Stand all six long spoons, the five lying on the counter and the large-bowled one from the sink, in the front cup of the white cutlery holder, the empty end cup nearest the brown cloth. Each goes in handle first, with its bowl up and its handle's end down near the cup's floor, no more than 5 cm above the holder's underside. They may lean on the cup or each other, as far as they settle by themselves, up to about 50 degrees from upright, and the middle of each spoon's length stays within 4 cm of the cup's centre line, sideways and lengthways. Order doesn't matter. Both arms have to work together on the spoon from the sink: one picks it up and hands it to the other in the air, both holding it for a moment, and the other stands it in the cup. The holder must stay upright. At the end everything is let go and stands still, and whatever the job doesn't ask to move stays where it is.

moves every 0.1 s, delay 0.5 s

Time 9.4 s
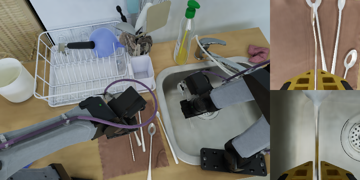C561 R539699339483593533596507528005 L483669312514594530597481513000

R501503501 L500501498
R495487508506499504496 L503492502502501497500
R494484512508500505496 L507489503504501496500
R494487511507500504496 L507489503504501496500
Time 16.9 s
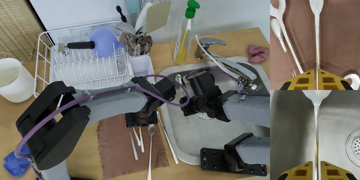C561 R536688339475587543595512530005 L492680317489599510599510507000

R497482493506500506496 L520446520523518484500
R496485489505500506496 L520445522523518484500
R494488487504501506496 L519443524523518484500
R492490486504501506496 L519442526524519484500
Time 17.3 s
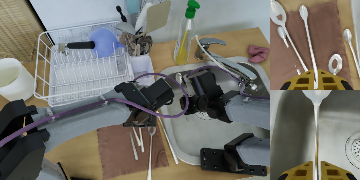C561 R535684340472583548594514531005 L494668317505596529600497491000

R492492487504502505496 L518441530524519484500
R494492488505503504496 L518440530524519484500
R494491491506504504496 L520439530524521483500
R494490492506505505496 L521437530524522482500
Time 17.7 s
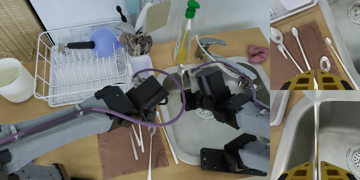C561 R533674342466574557593517533005 L497658319519589541596491474000

R494491494506505505496 L521436530524523482500
R494490495507506505496 L521435530525524482500
R492489497508506505496 L522434530526525482500
R491486498509506506496 L522430531528526481500
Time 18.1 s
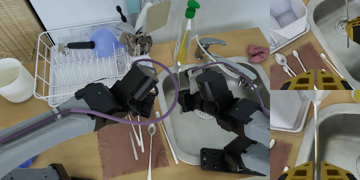C561 R527664338457564563590523538005 L499645327535578552589490456000

R490483500510507508496 L523429531529526481500
R488478502512507510496 L523428531530527481500
R486474504513507511496 L524430531530527482500
R486473504513507511496 L523430531530527483500
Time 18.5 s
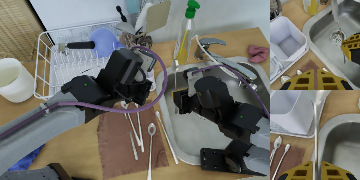C561 R522659335452557567588526540005 L500638336549568554580490441000

R485472505513507512496 L522429529531527483500
R484472504513507512496 L520429527532527483500
R489477506511507511496 L517436517528522485500
R495484507507507508496 L515444508523517488500
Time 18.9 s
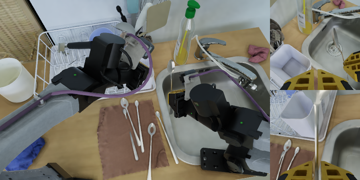C561 R518655333450551570587526542005 L501632344563557553568492428000

R500489508505507507496 L513450501519512490500
R500493506504506505496 L511453501516509491500
R500494504503504505496 L508457503515507491500
R499496503502504504496 L508458503514506492500
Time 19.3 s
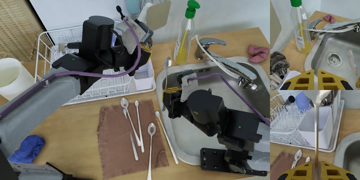C561 R513648332447539575585528545005 L504625354577543547553497415000

R499498503502503504496 L506463504512504493500
R499500502501502502496 L503474503509503495500
L501486502505501497500
R501503499 L500495501
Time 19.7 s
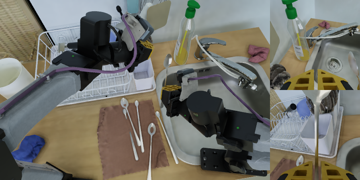C561 R513645333448534578585529543005 L505621354582537543546501411000

R501504499
R501504499
R501503499
R500502499
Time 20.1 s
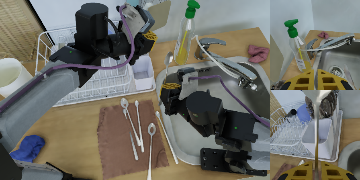C561 R512643334449531581585532541005 L507612355586528543542507410000

R500503500
R500503500
hold
hold
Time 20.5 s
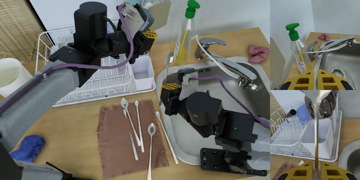C561 R512644334450531581585532541005 L507611355586526543542509410000

hold
L492499487496499503514
L485498474493498506513
L485497473493498506510
L481496466492497509514
L478501463489497511514
L479506465488497512507
R489489497505499504496 L478503460486497514510
R479478495510500508496 L477504456485497516510
R482478496510501508496 L482506465487498514505
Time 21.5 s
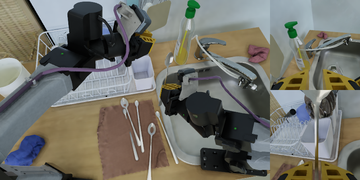C561 R512644334450531581585532541005 L505609350585529543543507410016

R483470499512503510496 L482509467486498514500
R487466502514506511496 L483512470486498514500
R485462502515506512496 L484512471486498514500
R490468502512505510496 L487511476489499511500
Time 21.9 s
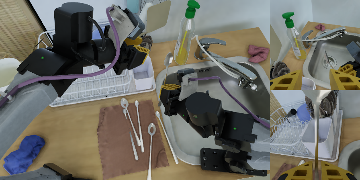C561 R510644332447529580584532544005 L498606340580542543546502411036

R494469504511505510496 L489510483492499509500
R495469503510505510496 L492510487494500506500
R493473502509504508496 L494507490496500505500
R494476501508504507496 L496505491498501504500
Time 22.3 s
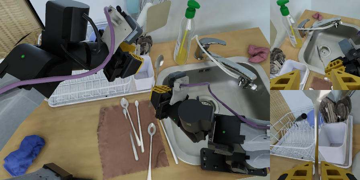C561 R503640330445520581582532548005 L495605333575554539548498412036

R495476501507504507496 L497504492498501503500
R495476501507503507496 L498502493
R495477501507503506496 L498500496
R494477501507503506496 L499499497
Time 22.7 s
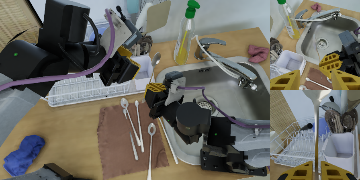C561 R500636331445511583581533549005 L493606330572559537549496413036

R495479501505503505496 L499498498
R497480501504503505496 L500498499
R499481501503503505496
R499482501503502505496
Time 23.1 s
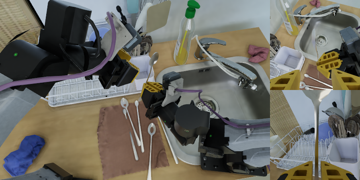C561 R498633330446505584580534550005 L492608329570562536549495413036

R498483502503502504496
R498484502503502503496
R498486501502502503496
R499490501
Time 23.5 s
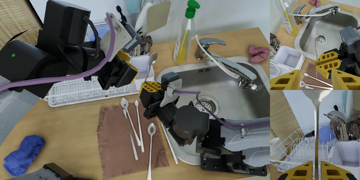C561 R497632330446502584580533550005 L492608328570562536548496413036

R499495500
hold
hold
hold
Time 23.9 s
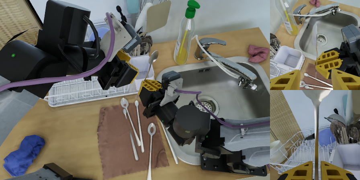C561 R497630330447499585580534550005 L492608328570562536548496413036

hold
hold
L510507505
L517513509
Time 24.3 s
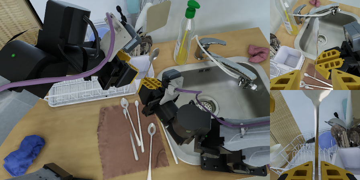C561 R497628331448498586580535549005 L492608328570562536548496413036

L522518513
L516520515
L514524517497497501500
L513523516497497501500
L514523514498497500500
L513523513497497500500
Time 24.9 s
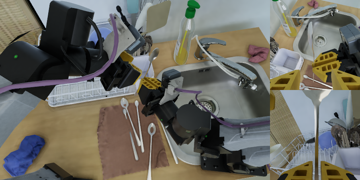C561 R497627331448498586580535549005 L495607327571561535546497411036

L511522512497497501500
L510520512497497501500
L509521512498497501500
L509521511497498500500
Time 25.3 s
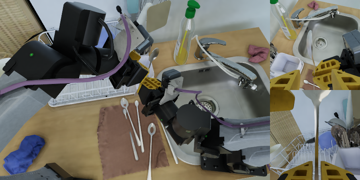C561 R497627331448498586580535549005 L499609330571560536546498411036

L507520510497498501500
L506519509497498501500
L505518508497498501500
L504517507497498501464
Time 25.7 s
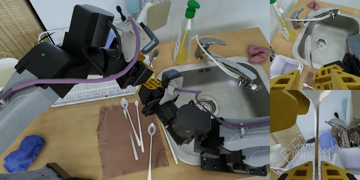C561 R497627331448498586580535549005 L502612331571560536546498411036

L504518507497498501464
L503518506496498501486
L505517502495500501500
L504515501496500501500
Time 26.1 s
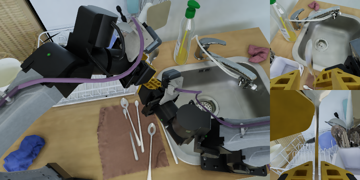C561 R497627331448498586580535549005 L503612332571560536546499411036

R498497499 L503513500496500501500
R497496498501497501496 L501512499496500501497
R496494497502496502496 L500510498497500502497
R496494496502496502496 L500510498497501502497
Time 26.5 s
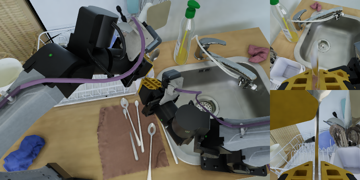C561 R497628331450499586581535547005 L503613334571560538548499412004

R496494496502496502496 L500510498497501502497
R496494496501496502496 L500510498497501502497
R496494496501496502496 L500510497497501502497
R496494496501496502496 L500510497497501502497
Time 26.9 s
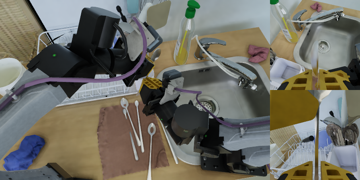C561 R498629332452500588582534545005 L504614334571559538549498413004

R496494496501496502496 L500510497497501502497
R496495496501496502496 L500510497497501502497
R496495496501496502496 L500510497497501502497
R496495496501497502496 L500510497497501502497
R496495496501497502496 L500509497497501502497
R496494497501497502496 L500510497497501502497
R496495497501497502526 L500510497497501502497
R496495497501497502526 L500510497497501502497
R498495498501498503518 L500509497497501502497
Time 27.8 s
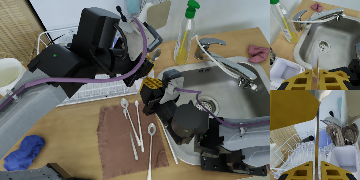C561 R498629332452500587582534546005 L504614335571559539549498413004

R505497502499503503500 L500505497
R505497502499503503500 L500505497
R505497502499503503500 L500505497
R519495500498501499500 L500504497
R534492497497498495500 L500504497
R540494496497497492500 L499504498
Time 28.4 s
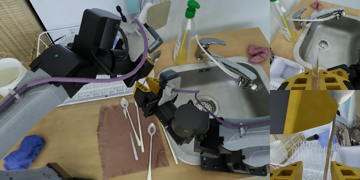C561 R496629330446499584580532551030 L504616335571560538549497413004

R543511504495498484500 L497503499
R544527515493501477500 L494502497
R546537520491502470500 L494498498
R531546515490501468500 L496490501503500500497
R528551512488499466500 L499489509505501500497
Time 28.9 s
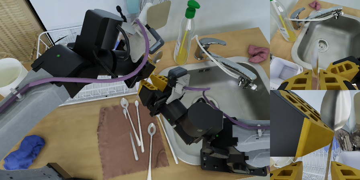C561 R500621327441494581574536556031 L505616334572559537548496412004

R530556513486498464500 L502489516505501501497
R541550515485498465500 L505489523506501501497
R532545509485498471500 L504488522505501501497
R527547503482493472500 L504488526506501500497
